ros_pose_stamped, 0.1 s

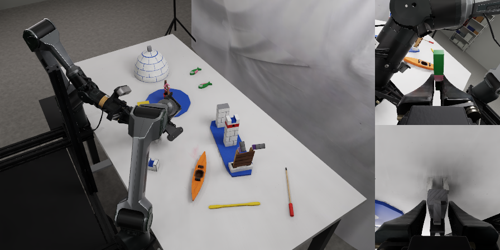R 248 104 35, -16 47 -87, -95 -32 0, 36. L 161 28 188, 48 -84 -25, -68 -54 50, 10. Camera -127 -825 1009, 36 63 -69, 86 -50 0
right_pose: {position: {x: 0.2483, y: 0.1041, z: 0.0353}, orientation: {x: -0.786, y: 0.563, z: 0.208, w: 0.149}}
right_gripper: {position: 0.0362}
left_pose: {position: {x: 0.1610, y: 0.0279, z: 0.1882}, orientation: {x: 0.766, y: -0.197, z: 0.427, w: 0.438}}
left_gripper: {position: 0.0096}

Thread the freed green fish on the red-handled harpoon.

right_pose: {position: {x: 0.2517, y: 0.0939, z: 0.0580}, orientation: {x: -0.788, y: 0.561, z: 0.208, w: 0.147}}
right_gripper: {position: 0.0383}
left_pose: {position: {x: 0.1611, y: 0.0278, z: 0.1885}, orientation: {x: 0.767, y: -0.197, z: 0.426, w: 0.438}}
left_gripper: {position: 0.0000}
